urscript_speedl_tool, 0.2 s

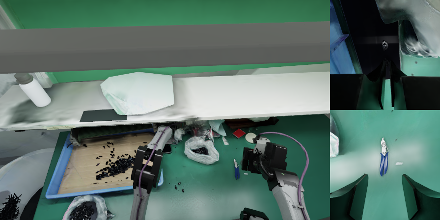R 403 716 314, 10 72 68, 99 0 -14, 57. L 13 836 491, -3 93 37, 100 1 4, 7. Camera 866, 0 73 68, 100 0 0

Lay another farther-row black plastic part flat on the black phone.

speedl(in_tool([0.000, 0.000, 0.000, 0.00, 0.00, 0.00]), a=5) # right
rq_move(89) # right
speedl(in_tool([0.003, 0.002, 0.000, 0.00, 0.00, 0.00]), a=5) # left
rq_move(255) # left
